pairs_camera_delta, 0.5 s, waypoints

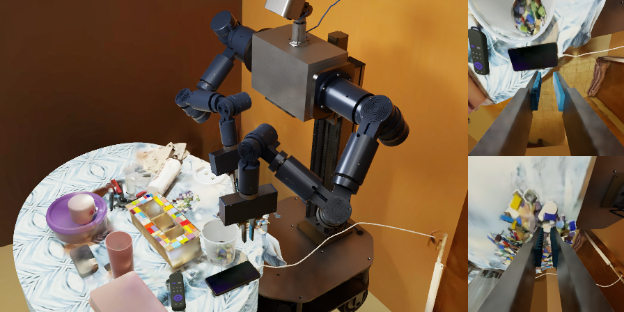R 11 118 2009, 13 92 38, 85 -30 44, 10. L 40 236 1630, 0 82 57, 92 -23 33, 17. Camera 1279, 0 -83 -56

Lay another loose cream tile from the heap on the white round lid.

R: position x=-69 y=-62 z=+98 rotation rx=+0.5 ry=-0.2 rz=+0.2 grip=-6 | L: rotation rx=-0.1 ry=+0.1 rz=+0.1 grip=-1
